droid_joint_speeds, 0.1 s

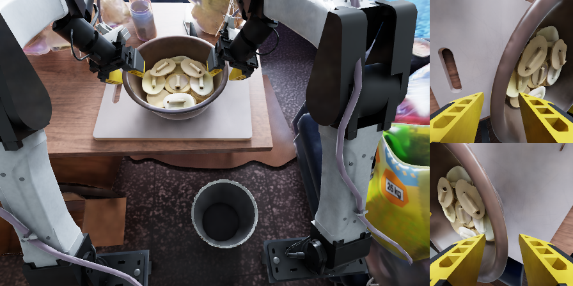R joints 11 130 112 -62 -22 11, 456 -68 522, 8 41 -91, 6 -91 -41, 51. L joints 2 129 112 -68 25 3, 460 175 521, 8 -42 -90, -5 -91 41, 52. Camera 15 3 983, 45 -7 -89, -8 -100 4

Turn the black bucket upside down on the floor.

[0.00, 0.00, 0.01, -0.01, 0.00, 0.00, 0.45, 0.00, -0.01, -0.02, 0.01, 0.00, 0.00, 0.45]
